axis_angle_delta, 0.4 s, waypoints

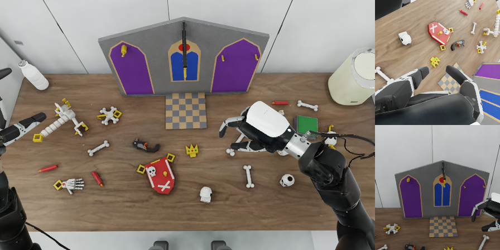R 380 -105 234, -3 56 -83, 58 68 44, 29, tips -9 130 178, -6 180 172, -12 129 110, -34 125 105, -51 127 109. L 409 325 407, 53 -84 -10, 31 9 95, 101, tips 60 89 168, 57 218 158, 41 131 105, 62 128 97, 78 128 96. Camera 149 0 849, 41 0 -91, -1 -100 0

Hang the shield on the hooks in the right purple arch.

right position: -0.9 9.8 -9.0; rotation: -0.68 0.52 0.51 28.5; gripper: 2.7
left position: 0.0 0.0 0.0
